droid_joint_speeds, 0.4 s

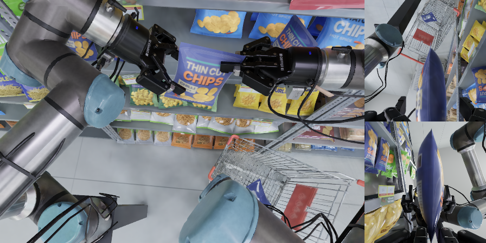R joints 50 -101 96 -1 -38 -165, 345 -112 396, 4 100 -6, -98 5 19, 16. L joints 56 -105 106 -117 -136 43, 340 -28 341, -16 -76 -63, 98 -5 -19, 80. Camera 75 -41 840, 31 2 -95, 6 -100 0

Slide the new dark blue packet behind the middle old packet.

[0.00, 0.00, 0.00, 0.01, 0.00, 0.00, 1.00, 0.08, -0.01, -0.13, 0.23, 0.00, 0.13, 0.08]
